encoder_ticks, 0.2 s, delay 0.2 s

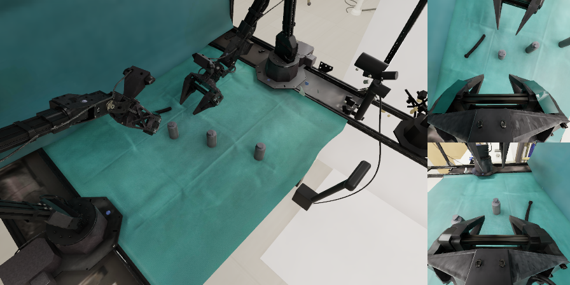R joints -17 10 49 -24 -36 15, 88 -22 87, 4 91 -41, 100 -5 -2, 67. L joints 14 -22 44 1 36 -3, 82 152 154, 13 -50 -85, -96 -26 1, 68. Camera -445 408 775, 42 -44 -80, -73 -69 0
1854,2157,2603,1774,1642,2217,67,2205,1794,2552,2063,2462,2012,68

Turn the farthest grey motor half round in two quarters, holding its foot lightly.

1857,2154,2614,1767,1645,2218,68,2213,1797,2555,2064,2460,2020,68
